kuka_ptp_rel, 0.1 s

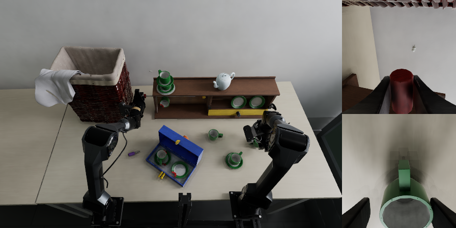R joints -20 108 -57 -9 44 -103, 285 -432 43, -1 -9 -100, 100 -4 0, 64. L joints -21 119 -62 -23 -34 -77, 527 162 150, 95 -9 -31, 31 -2 95, 23. Camera -158 4 998, 55 0 -83, -3 -100 -3

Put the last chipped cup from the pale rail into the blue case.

R: PTP_REL {A1 0.24, A2 -1.76, A3 -0.85, A4 1.54, A5 2.11, A6 -0.13}
R: GRIP(64.8)
L: GRIP(12.2)
